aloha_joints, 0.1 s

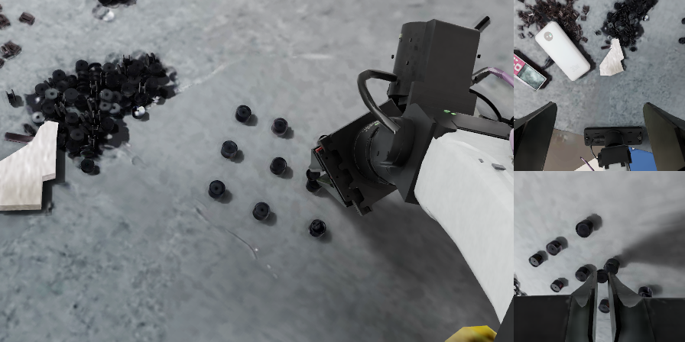R joints 8 97 56 -22 0 48, 359 -101 39, 45 7 -89, -57 -75 -34, 11. L joints 10 86 110 -86 6 10, 282 221 304, 47 -1 -88, -3 -100 0, 87. Camera -1 19 677, 46 -7 -89, 25 -94 21
[0.179, 1.503, 1.913, -1.502, 0.098, 0.183, 1.00, 0.140, 1.693, 0.977, -0.385, -0.001, 0.846, 0.12]

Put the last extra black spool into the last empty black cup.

[0.179, 1.503, 1.913, -1.502, 0.098, 0.183, 1.00, 0.133, 1.712, 0.976, -0.383, 0.001, 0.843, 0.05]
